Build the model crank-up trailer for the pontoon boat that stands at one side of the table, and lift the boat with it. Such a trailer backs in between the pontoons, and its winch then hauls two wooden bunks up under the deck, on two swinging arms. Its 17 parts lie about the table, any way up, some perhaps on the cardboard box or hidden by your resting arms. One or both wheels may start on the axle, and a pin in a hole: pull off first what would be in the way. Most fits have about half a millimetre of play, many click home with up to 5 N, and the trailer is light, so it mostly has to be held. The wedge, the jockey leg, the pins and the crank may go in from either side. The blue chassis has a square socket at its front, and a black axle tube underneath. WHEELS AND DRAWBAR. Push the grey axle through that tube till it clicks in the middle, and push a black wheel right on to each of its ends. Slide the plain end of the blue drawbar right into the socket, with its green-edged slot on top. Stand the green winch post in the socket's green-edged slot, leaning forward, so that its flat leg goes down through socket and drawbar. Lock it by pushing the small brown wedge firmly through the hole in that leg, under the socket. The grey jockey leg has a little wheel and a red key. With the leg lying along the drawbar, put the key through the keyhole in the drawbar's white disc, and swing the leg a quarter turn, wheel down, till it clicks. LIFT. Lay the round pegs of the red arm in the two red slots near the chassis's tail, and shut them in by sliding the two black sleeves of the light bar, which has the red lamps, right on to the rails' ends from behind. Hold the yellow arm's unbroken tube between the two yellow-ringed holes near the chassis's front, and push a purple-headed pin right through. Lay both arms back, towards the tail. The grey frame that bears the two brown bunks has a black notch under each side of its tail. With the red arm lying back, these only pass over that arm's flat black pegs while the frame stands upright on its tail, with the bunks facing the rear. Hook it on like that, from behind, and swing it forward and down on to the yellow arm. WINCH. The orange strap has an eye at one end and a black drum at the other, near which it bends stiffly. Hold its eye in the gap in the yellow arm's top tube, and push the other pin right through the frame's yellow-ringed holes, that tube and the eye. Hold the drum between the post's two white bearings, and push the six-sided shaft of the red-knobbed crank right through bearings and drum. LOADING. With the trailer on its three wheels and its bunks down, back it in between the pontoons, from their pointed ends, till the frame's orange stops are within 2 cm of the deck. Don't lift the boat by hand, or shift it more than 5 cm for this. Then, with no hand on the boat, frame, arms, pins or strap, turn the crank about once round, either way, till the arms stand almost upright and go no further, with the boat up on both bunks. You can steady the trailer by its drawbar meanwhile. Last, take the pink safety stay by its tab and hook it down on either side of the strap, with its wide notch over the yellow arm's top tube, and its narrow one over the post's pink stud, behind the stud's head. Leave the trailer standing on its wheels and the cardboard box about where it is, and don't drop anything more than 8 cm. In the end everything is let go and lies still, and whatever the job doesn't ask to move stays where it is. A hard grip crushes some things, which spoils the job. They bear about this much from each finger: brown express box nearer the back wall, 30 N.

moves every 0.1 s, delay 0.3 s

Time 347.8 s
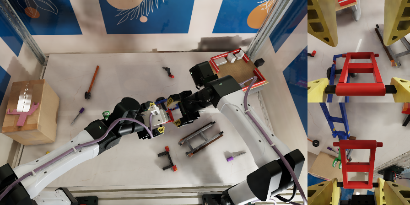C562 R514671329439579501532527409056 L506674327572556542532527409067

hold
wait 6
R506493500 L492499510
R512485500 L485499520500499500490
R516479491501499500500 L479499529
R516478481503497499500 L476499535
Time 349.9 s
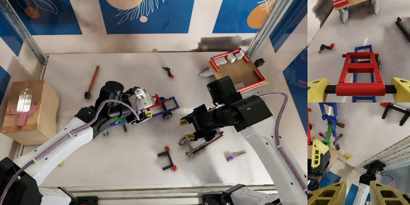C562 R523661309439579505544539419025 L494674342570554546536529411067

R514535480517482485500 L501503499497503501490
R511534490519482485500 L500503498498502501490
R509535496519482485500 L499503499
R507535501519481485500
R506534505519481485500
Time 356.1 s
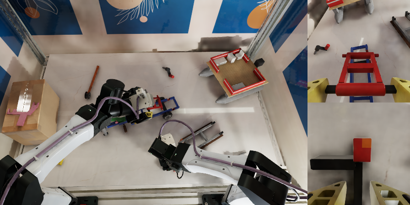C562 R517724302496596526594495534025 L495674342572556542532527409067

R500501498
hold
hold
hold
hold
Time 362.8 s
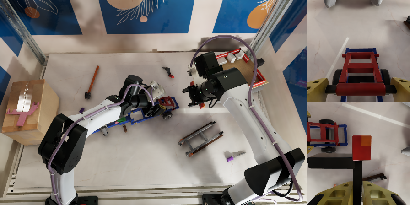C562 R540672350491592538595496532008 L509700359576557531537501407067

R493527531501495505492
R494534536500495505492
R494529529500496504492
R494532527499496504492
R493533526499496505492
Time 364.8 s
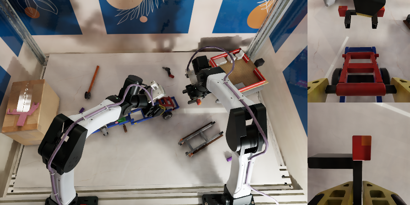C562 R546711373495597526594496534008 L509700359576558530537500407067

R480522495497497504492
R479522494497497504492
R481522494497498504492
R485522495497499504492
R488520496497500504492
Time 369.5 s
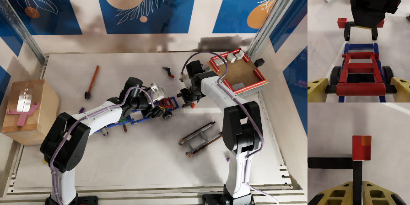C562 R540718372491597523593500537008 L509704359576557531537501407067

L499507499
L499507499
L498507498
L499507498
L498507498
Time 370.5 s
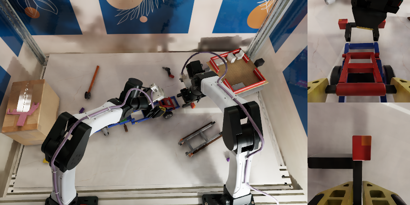C562 R540718372491597523593500537008 L509704360576556532537502407067

L498506498
L498506498
L498506498
L498506498
L499505497
L499505497
L498505498
L498505498
L498505498
L499505497
L498505498
L499502499
L499498500
L500498500
L500498500
L499498501
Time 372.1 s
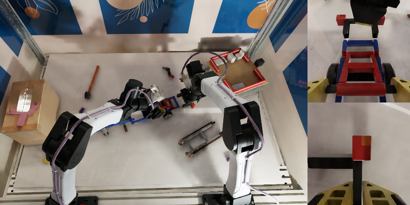C562 R540718372491597523593500537008 L509706359576557531537501407068

L499498501
L500498500
L500497500
L500497501
L500497501
L501497500
R497499499 L501497500
R494498498 L500497501
R494498498 L500497501
R492498498 L500497501
R489498497 L500497500
R490498497 L500497500
R492498498 L501497500
R495498499 L500497501
R496498499 L500497501
R496498499 L500498501
R496498499 L501498500
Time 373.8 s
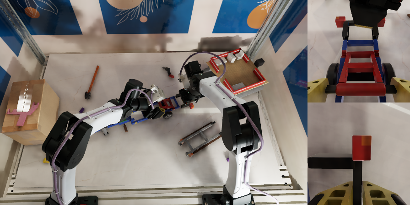C562 R539718371490597523593500537008 L509706359576557531537501407068

R496498499 L501498500
R497498499 L500498500
R499498500 L500498501
R500498500 L500498501
R501498500 L501498500
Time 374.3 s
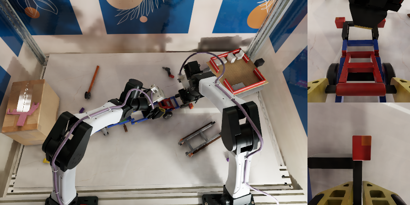C562 R538718371490597523593501537008 L509706359576557531537501407068

L500498501
L500498500
hold
hold
hold
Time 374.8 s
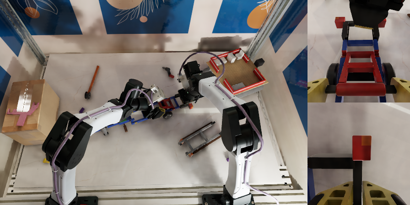C562 R537717371490597523593501537008 L509706359576557531537501407067

R501502500
R500503501500499500492
R500503501
R500502501
R500502501
R500502501
R500502501
R500502501
R500502501
R500502501
R500502501
R500502501
R500502501
R500502501
R500502501
R500502501
R500502500
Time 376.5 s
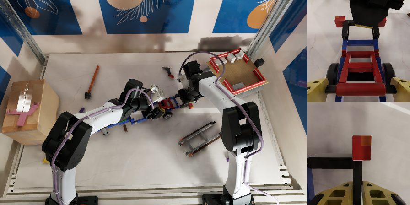C562 R537717371490597523593501537008 L508706359576558531538501407067

R500502501
R500502501
hold
R499502501
R498502500
R499502500
R499502500
R499502500
R499502500
R499502500
R499502500
R499502499
R499502499
R499502499
R499502499
R499502499
R499502499
R500502499
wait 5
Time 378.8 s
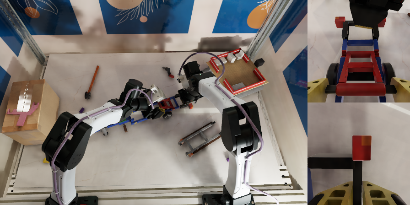C562 R537717371490597523593501537008 L508706359576558531538501407067

R498500500
R497499499
R496499498
R495500498
R495500498
R495499499
R494499498
R493500497
R494500498
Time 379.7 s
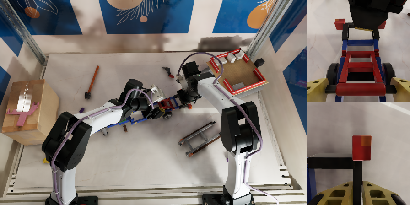C562 R536718370490597523592501538008 L508706359576558531538501407067

R494500498
R495500498
R495500498
R495500498
R495500498
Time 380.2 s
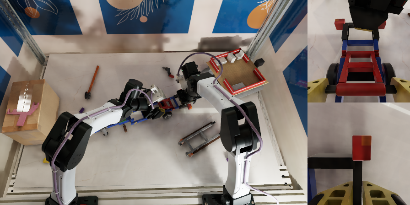C562 R536718370491597524593500538008 L508706359576558531538501407067

R495500498
R496500498
R496500498
R496500498
R496500498
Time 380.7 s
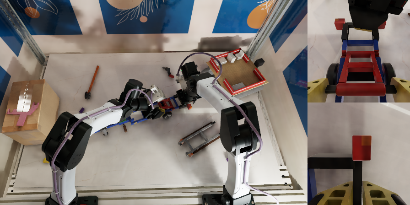C562 R536718370491597524593499537008 L508706359575558531538501407067

R497500498
R497500498
R498500498
R498500498
R498500498
R498500498
R498500498
R498500498
R498500498
R498500498
R498500498
R495500497500499501492 L502498501501501499490
R492500496500498502492 L503497501
R492500495499498502492 L503497501
R489500494499498502492 L504496501502501498490
R487499493499498503492 L505495501502501498490
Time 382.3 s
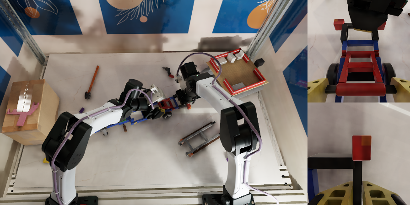C562 R535718370491597525593499537008 L508707359575558531538501407067

R485499492499498503492 L505494501502501498490
R484499492498498503493 L506493502503502497490
R486499493498498503492 L506493502503502497490
R487499494498498504493 L506493502503502497490
R487499494498498504493 L506493502503502497490
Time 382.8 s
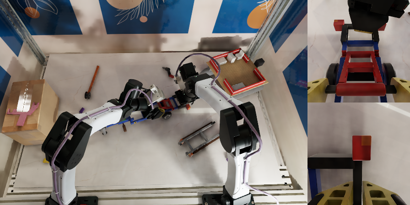C562 R534718370492596525593498537008 L508707359575558531538500407067

R488499494498498504493 L506493501503502497490
R488499495498498504493 L506493501503502497490
R489499495498497504493 L506493501503502497490
R489499495498497504493 L506493501503501497490
R489499495498497504493 L506493501503501497490
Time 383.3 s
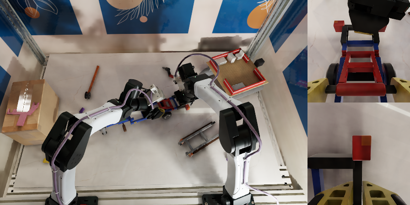C562 R534718370492596525593498537008 L508707359575558531538500407067

R490499495498498504493 L505493502503501498490
R491499495498498504493 L505493502502501498490
R491499495498498504493 L505494502502501498490
R492499496498498504493 L505494502502501498490
R492499496498498504493 L505494502502501498490
R492499496498498504493 L505494502502501498490
R492499496498498504493 L504494501
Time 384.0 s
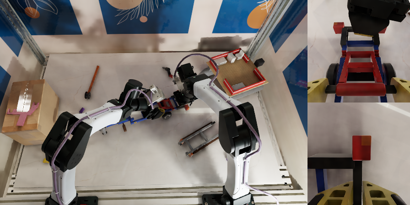C562 R533718369492596525593498537008 L508707359575558531538501407067

R492500496498498503493 L504495501
R493500496498498503493 L504495501
R493501496498498503493 L503496501
R493501496498498503493 L503496501
R493501496498498503493 L503497501
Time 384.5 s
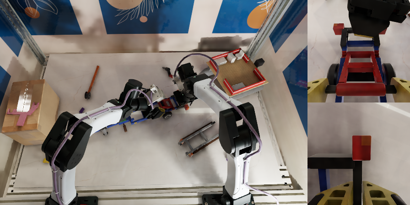C562 R533717369491596525593499537008 L508706359576557532538501407067

R493501496498498503493 L503497501
R493501496498498503493 L503497501
R493502496498498503493 L503497501
R493502496498498503493 L503497501
R493501496498498503493 L502497501
R493501496498498503493 L502497501
R493501496498498503493
R497501497498498502493 L490517496494498505490
R497501497498498502493 L489518496494498505490
R497501497498498502493 L489518495494498505490
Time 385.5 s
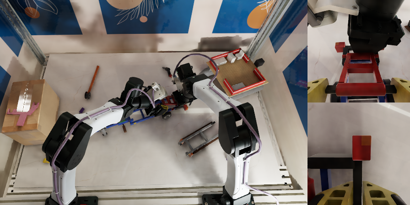C562 R531717369490596525593500537008 L512701361580551533535505406068

R497501497498498502493 L489518496494498505490
R497501497498498502493 L490518495494498505490
R498501497 L490517495494498505490
R499501498 L491515496495498504490
L493513496496498504490
R503501500 L494510498497498503490
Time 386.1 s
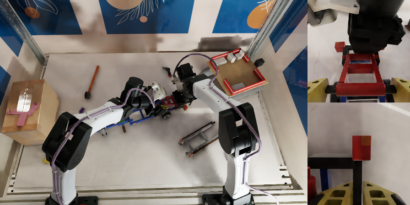C562 R531717369488596524593501538008 L511701360579552532535504407068

R505500501 L495508499498498502490
R505500501 L495507499498498502490
R505500502501501497493 L496507499498499502490
R506499503501501497493 L497506499
R505499503501501498493 L497506499
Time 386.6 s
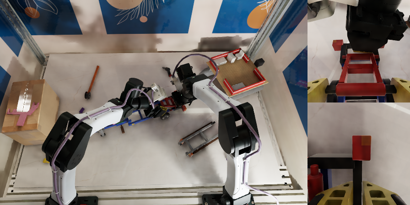C562 R529718368485596523592505540008 L511703360578553532536503407068

R505499503501501498493 L498505498
R504499502501502496493 L495501499
R504499501501502496493 L493497499499499501490
R503499501501502496493 L494497499
R502499500501503496493 L492496498
R502499500500503496493 L490495497499499500490
R502499499500504496493 L489494496
R503499500500504496493 L488494496498498500490
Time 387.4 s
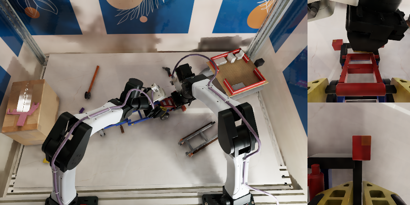C562 R529718368487596523592503540008 L510703359578554532536503407068

R506500501500504497493 L488495497
R509500502500505497493 L488495497
R510500503500505497493 L490495498
R510500503500505497493 L492495499
R509500503500504497493 L494495500
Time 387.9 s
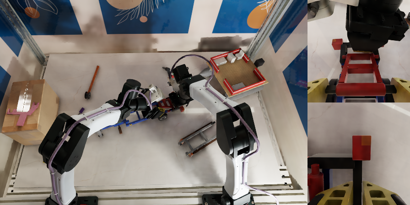C562 R527717367487596523591502541008 L508703358578554532537502407067

R508500503500504498493 L494494500
R506500502500503499493 L495494500
R503500502 L496493500
R502500502 L497492500
R502500502 L498492500
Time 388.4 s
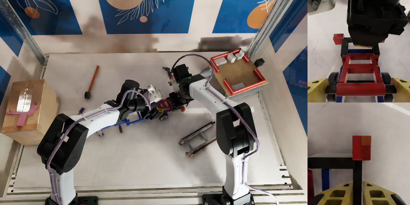C562 R528717367490597523592500540008 L506704358577555532538501407067

R502500502 L499493501
R502500502 L501493501
L503491502
L503491502502501498490
L503491502502501498490
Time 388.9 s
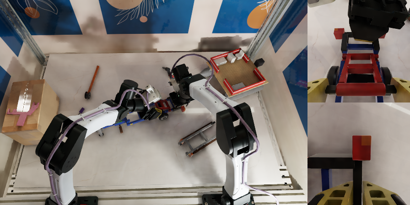C562 R528717367491597523592500539008 L505704357576557531538499408067

L503491502
L503492502
L503493502
L503494502
R498501500 L503494502
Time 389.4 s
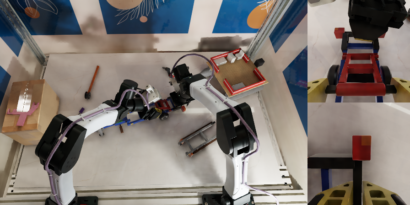C562 R529717367491597523592500538008 L505704357576556531538499408067

R498501499 L503494502
R498501499 L503496503
R498501499 L503499503502502498490
R499501499 L502501503502502498490
R499501499 L501504504502502499490
L501506505503501499490
L501508505
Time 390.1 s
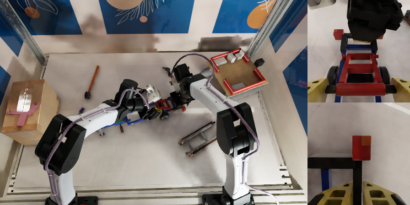C562 R529717367491597523592500538008 L505703357578555530537499407067

L501511505
L501514504
L500514503
L499516503
L499517502
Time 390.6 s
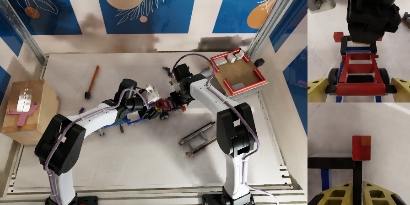C562 R529717367491597523592500538008 L505702357579554530536500407067

L499517502
L499517501
L499518501
L499518501
L498518500
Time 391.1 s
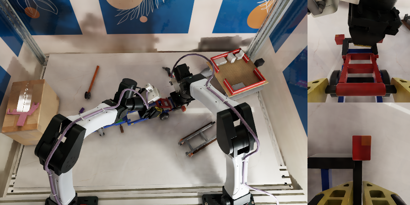C562 R529717367491597523592500538008 L506701358579553531536501407067

L498514499
L498506500
L499504499
L499504499
L499504500
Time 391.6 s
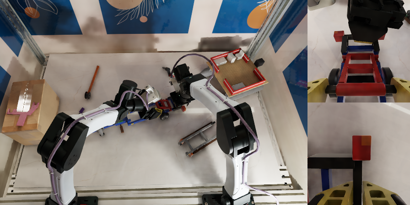C562 R529717367491597523592500538008 L506705358579553531535501406067

L499504499
L499504499
L499504499
L499504499
L499504500
L499504500
L499504500
L499503500
L499503499
L499503499
L498505499
L497506499498498502490
L498506499
L498506499
L498506498
L498505498
L498505498
L498505498
L498505498
L498505499
L498504499
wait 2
R500500500500500499514
R500500500500500499508
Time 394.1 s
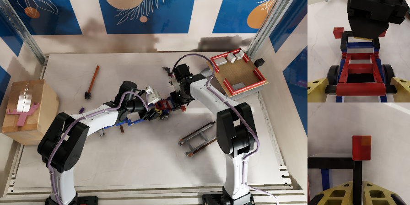C562 R529717368490597523592500538008 L505706358579554531536501407067

R500499500501500499505
R499498501
R498497501
R498497500
R498497500
R499488498
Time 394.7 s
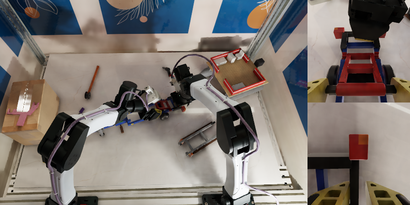C562 R530718367491597523593499538016 L505706358578554531537500407067

R499479495
R500471494
R501464493
R500464494
R498466497503499502500
R498469499503500502500
R497470501504500502500
R497471502504500502500
R497471502504499502500
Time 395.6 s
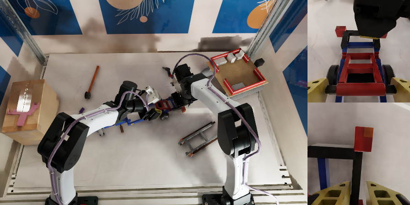C562 R531716365493598520593499537015 L505706358578554531537500407067

R496474503504500502500 L500499500501500500514
R495479506505500503500 L500499500501500500512
R496488507504500502500 L500499501501500500511
R498497505 L505492500503503496500
R499502504 L507490500503504495500
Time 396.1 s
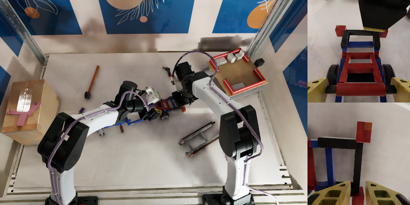C562 R531711364492598521593499538015 L504707358577556532538500408073

R499503503 L507490500503504495500
R499503502 L507490500503504495500
R500503502 L507490500503504495500
R500503502 L501487498503503496500
R500503502 L495487496502502497500
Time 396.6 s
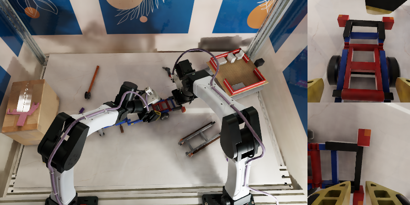C562 R530708365492597523593499538015 L503709358575558532540500408079

R500503501 L490487495
R499503501 L489486496
R500503502 L488480499503500498500
R500503502 L489475499504500498500
R500502501 L489474498504500498500
